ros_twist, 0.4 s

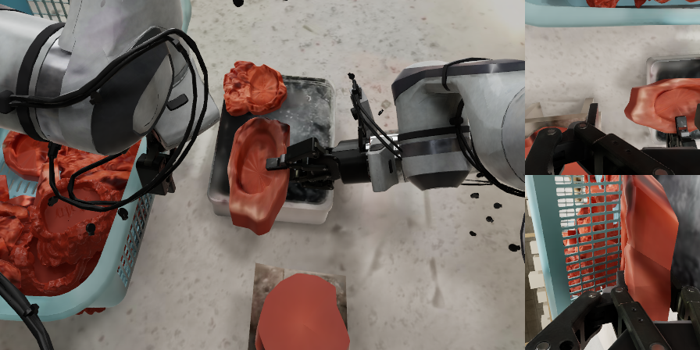R 511 -59 137, 13 94 -33, -8 -32 -94, 38. L 429 86 338, 0 0 -100, 97 -25 0, 88. Camera 77 -4 954, 46 -3 -89, -7 -100 0

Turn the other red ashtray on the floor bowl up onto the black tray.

right_twist: {linear: {x: 0.001, y: 0.001, z: -0.006}, angular: {x: 0.00, y: -0.01, z: 0.01}}
right_gripper: {position: 0.005}
left_twist: {linear: {x: -0.001, y: -0.002, z: -0.001}, angular: {x: 0.00, y: 0.00, z: 0.00}}
left_gripper: {position: 0.088}
